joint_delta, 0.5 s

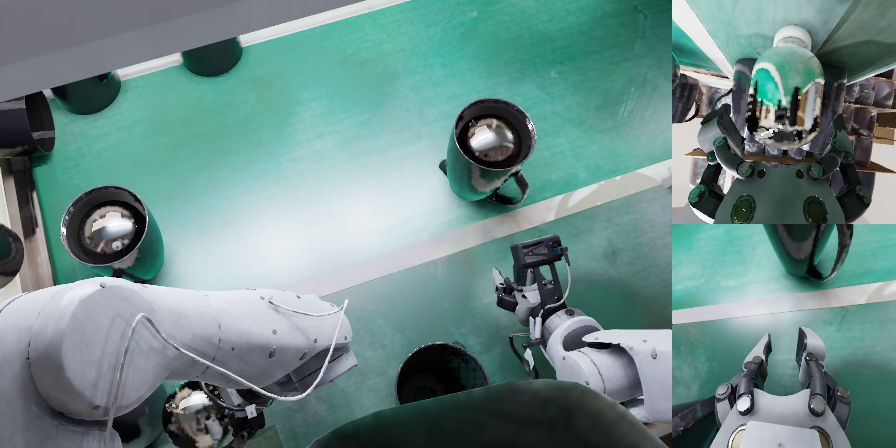R joints 8 -23 -60 -116 22 28 -34, 391 -285 72, 78 16 -61, 10 -99 -13, 35. L joints -22 -91 54 -100 -23 17 -74, 258 206 118, -15 65 -74, -93 -35 -12, 120. Camera 183 36 1018, 34 -6 -94, -18 -98 0

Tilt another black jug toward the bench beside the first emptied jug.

R345393768564933657257501 L432448479512426470485501
